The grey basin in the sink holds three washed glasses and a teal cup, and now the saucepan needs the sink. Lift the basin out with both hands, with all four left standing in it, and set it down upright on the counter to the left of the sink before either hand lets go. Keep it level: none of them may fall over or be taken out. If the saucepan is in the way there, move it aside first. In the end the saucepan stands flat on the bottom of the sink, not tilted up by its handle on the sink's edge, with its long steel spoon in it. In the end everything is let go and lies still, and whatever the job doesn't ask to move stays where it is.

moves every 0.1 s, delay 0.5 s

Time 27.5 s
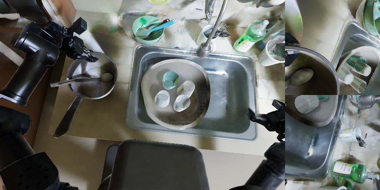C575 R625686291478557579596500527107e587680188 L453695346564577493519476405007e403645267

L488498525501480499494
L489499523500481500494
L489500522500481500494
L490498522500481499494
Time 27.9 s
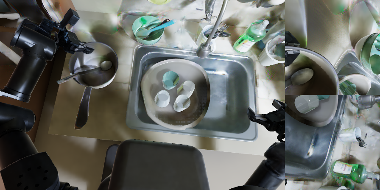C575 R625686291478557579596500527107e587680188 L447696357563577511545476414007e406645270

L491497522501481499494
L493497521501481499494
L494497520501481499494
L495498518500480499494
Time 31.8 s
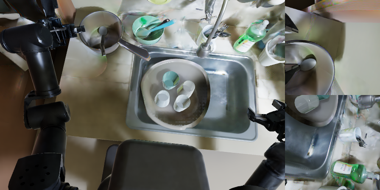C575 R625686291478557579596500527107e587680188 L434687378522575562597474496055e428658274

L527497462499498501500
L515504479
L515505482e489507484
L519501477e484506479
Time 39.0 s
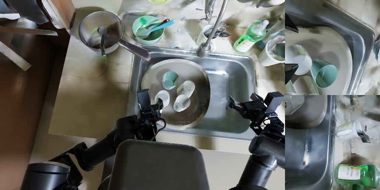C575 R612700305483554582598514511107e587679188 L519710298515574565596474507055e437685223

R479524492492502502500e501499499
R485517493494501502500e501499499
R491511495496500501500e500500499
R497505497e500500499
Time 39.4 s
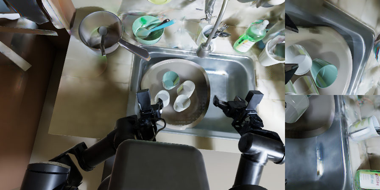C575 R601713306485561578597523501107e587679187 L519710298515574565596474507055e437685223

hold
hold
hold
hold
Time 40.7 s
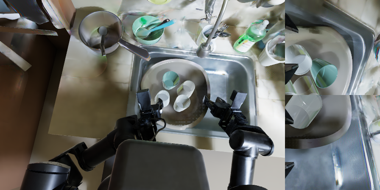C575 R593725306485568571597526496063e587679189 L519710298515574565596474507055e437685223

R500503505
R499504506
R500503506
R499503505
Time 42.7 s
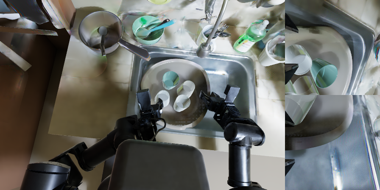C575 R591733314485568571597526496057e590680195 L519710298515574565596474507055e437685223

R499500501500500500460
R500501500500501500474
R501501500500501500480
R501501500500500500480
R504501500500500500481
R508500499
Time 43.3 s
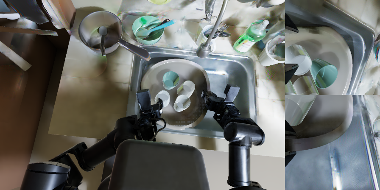C575 R591733314485568572596526496024e590680196 L519710298515574565596474507055e437685223

R512500499
R514500500
R512501500
R512501500
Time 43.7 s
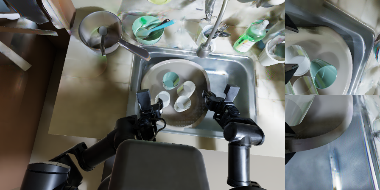C575 R591733314485568572596526496021e590680196 L519710298515574565596474507055e437685223

R512501500
R512500500
R511500500
R509501500
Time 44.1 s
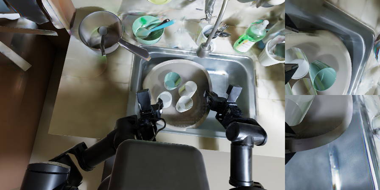C575 R593733314484568572596527496021e592679196 L519710298515574565596474507055e437685223

R508500500
R508501500
R509500500
R509500500
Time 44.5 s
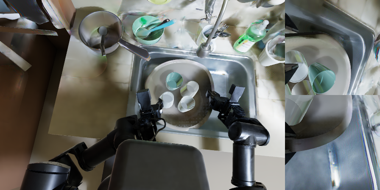C575 R596733314484568572596527496021e593679196 L519710298515574565596474507055e437685223

R509501499
R508501500
R509500500
R509500500
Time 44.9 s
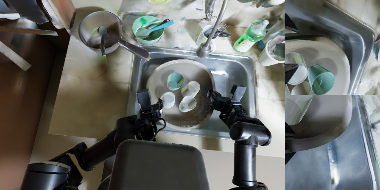C575 R598733315484568572596527496021e594678197 L519710298515574565596474507055e437685223

R509501500
R509500500
R508500499
R506500499
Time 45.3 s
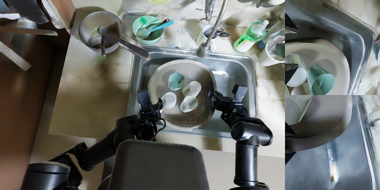C575 R599733315484568572596527496021e595678197 L519710298515574565596474507055e437685223

R504500500
R503500500
R503500500
R503500500
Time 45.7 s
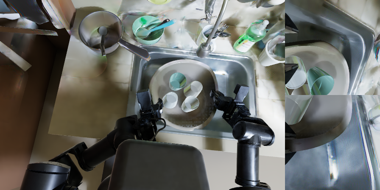C575 R601733315484568572596527496021e595678197 L519710298515574565596474507055e437685223

R503500500
hold
hold
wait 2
L503512505500497500500
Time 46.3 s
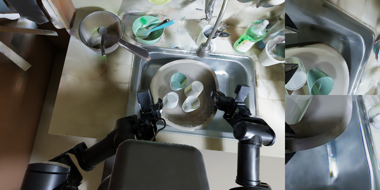C575 R602733315485568572596526496021e596677197 L519710298515574565596474507055e438685223

L507523510500495500500
L507527513499497500500
L505522514
L502516516
L501512513
L500507509e497499512
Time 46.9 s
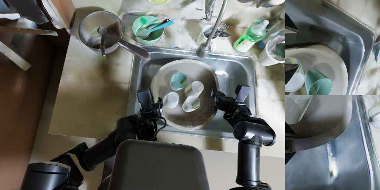C575 R603733315485568572596526496021e596677197 L520713300513574566596474510055e439685223

L500505507e495498513
L501506507
L501506506
L501505506
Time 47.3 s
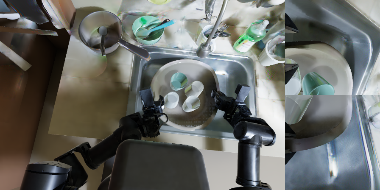C575 R603733315485568572596526496021e596677197 L522721304512575566596474512055e442685224

L502505506
L501505506e497498512
L501504506e495498513
L500503505
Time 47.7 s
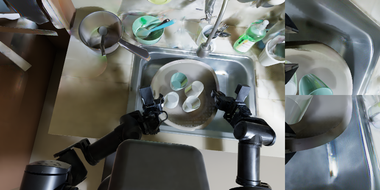C575 R603733315485568572596526496021e596677197 L522724307512574566596474512055e442685228

L500501502
hold
hold
hold
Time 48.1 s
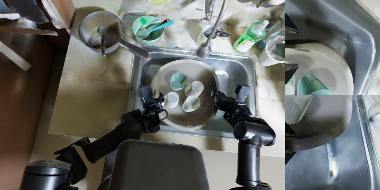C575 R603733315485568572596526496021e596677197 L523726309512575566596474512055e442685230

L500500501501500500460
L500500501501500500460
L500501500500500500460
L500501500500500500474
L500500501500500500484e496498508
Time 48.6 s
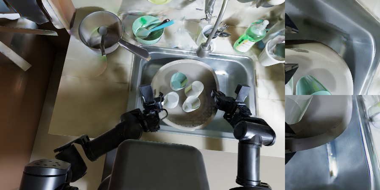C575 R603733315485568572596526496021e596677197 L523726310512574566596474512055e441684232

L500500501500500500484e495498509
R498495500 L500494501500500501484
R498489501 L499488501
R498489502 L499489502
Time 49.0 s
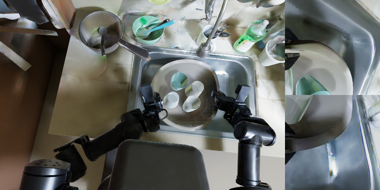C575 R603733315485568572596526495021e596677197 L523726310512574566596474512017e441684232

R499485505 L500486505
R499483505 L500484505
R499478507 L500481506
R499484506 L500486505
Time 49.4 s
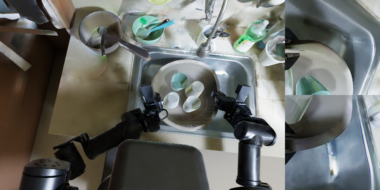C575 R603733314485569571597526495021e596677197 L523726309512575565596475512017e440684234

R498490505 L500492504
R498494503 L499496503e496498507
R498494503 L499497503e496498507
R498495504 L499497503
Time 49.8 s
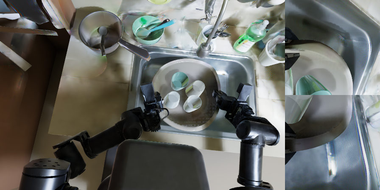C575 R603729314485569570596526495021e596677198 L523722309511575565596475512017e440684235

R498495503 L499498502
R498496502 L499498502
R498497502
R498499501
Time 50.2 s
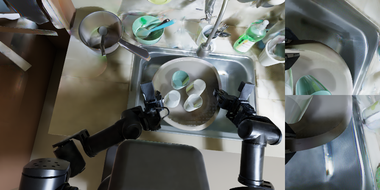C575 R603727314486569571597526495021e597677198 L523720310512575565596475512017e440683236

hold
hold
hold
R499494499 L500495501
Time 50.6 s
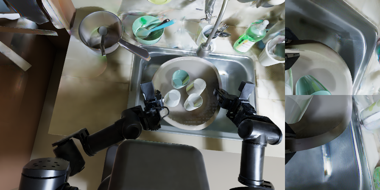C575 R603726315486568571597526495021e597677198 L523719311512574566596474512017e439683237

R499488498500501500490 L500489502500501500490
R500485498500502500490 L501484504501502499490
R500485498500503500490 L501483505501503499490
R500486497 L501483504
R501490499 L502488503
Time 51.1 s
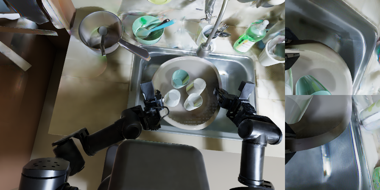C575 R603725315485568572596526495021e597677198 L523719311511574566596475512017e439683237

R501491499500502500490 L502488503500502499490
R500489497 L501486503
R500484499501502500490 L501482505501502499490
R501485498500502500490 L502483504501502499490
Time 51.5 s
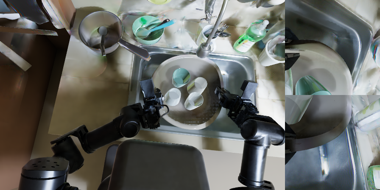C575 R603720314487568572596526493021e596677198 L522714312513574566596475510017e438682239

R500486498500502500490 L501483505501502500490
R500485498500502500490 L501482505501502500490
R500484498501503500490 L501482505501503499490
R500486499e503499501 L501484504
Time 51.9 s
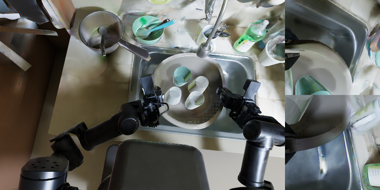C575 R603715314488569572596526491021e595678198 L522709312514575565596475508017e438682242

R497488497e504498498 L498486501
R495490493499501500490 L496488498500502500490
R492491492 L494489497
R491490493500502500490e499500495 L493488498
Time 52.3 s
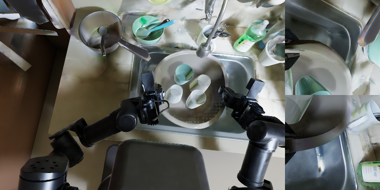C575 R603709312491569572596525488021e593679199 L523703314516575565597475505017e438681244

R492489493e503498492 L493487497501502499490
R492491492500501500490 L494488496
R492491492 L494489496
R494494494e503498493 L496492497
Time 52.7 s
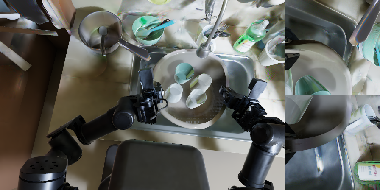C575 R602705311492569572596526486021e593679199 L521699314517575564597475503017e436680246

R492497494e508495488 L493495496
R489502491 L491499492
R487503489 L488500490
R487502490e504495484 L488500490
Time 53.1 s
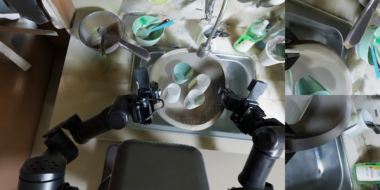C575 R598700308494568573595525484021e592679198 L518694313519574564597475501017e433679247

R487502490e508493482 L488500491
R487503489 L489500490
R487503489 L489500490
R488503490e500496486 L489500491499501499490
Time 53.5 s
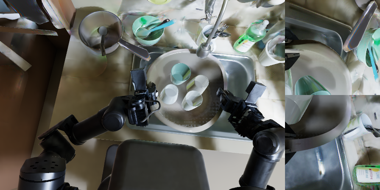C575 R595698306494568573595526484021e593678195 L515692311519574565597474501017e429678245

R487503491e502495486 L489500492
R487502491 L489500491e490500486
R487502491 L488500491e491500485
R487502491 L488500491
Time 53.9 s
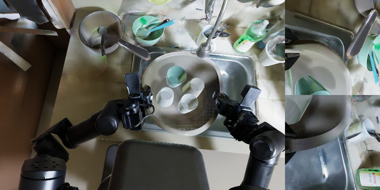C575 R590698302494568573595526484021e594677190 L509692307519574565597475501017e424678242

R487502492 L488500491
R487502492e499498490 L488500491
R487502492e500497490 L488500491500500500490
R488502492 L489500491
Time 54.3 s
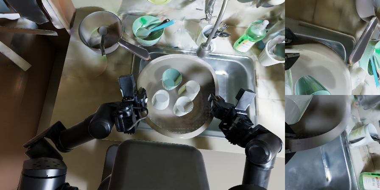C575 R585698300494568573595526484020e593676186 L504692304519574564597474501017e419676239

R487502493 L489500492
R486502495500499500490 L488500493
R486502495 L487500493500499500490
R486502495 L487500493
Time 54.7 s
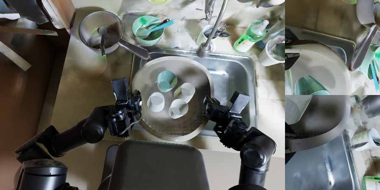C575 R579698297493568573595526484020e591676183 L499692301519574564597474501017e414675234

R486501496 L487500493
R485501496499499500490e501499497 L486500493
R485501496e503498497 L487501493500499499490
R487501495 L488501493
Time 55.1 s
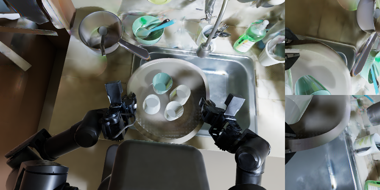C575 R574698295493568573595526485020e590676181 L494692299518574564597475502017e408672231

R486501496500499500490 L487501494
R485501497 L486500494
R485502498 L486500494500499500490e489490487
R485502498500499500490e501500501 L487500494e490490487
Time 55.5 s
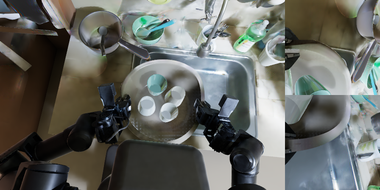C575 R569698294492568573596526486020e588677180 L488692297518574565597475503017e402668228

R485501498e503499501 L487500494
R485500498499498500490 L486501494499499500490
R485501498 L486501493
R486500499 L487501495
